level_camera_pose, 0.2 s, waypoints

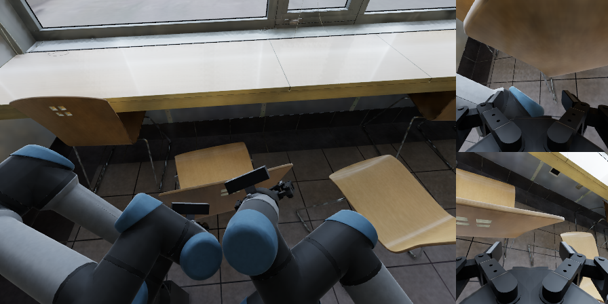R 93 501 284, 25 69 68, 88 -45 13, 85. L -162 624 243, -38 77 51, 92 36 14, 85. Camera 600, -2 76 65, 100 2 0
R523625321525569568588455513085 L460656311462577551592536514085

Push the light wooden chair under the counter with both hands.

R523637325525559576583446514085 L479678324467556576594524524085
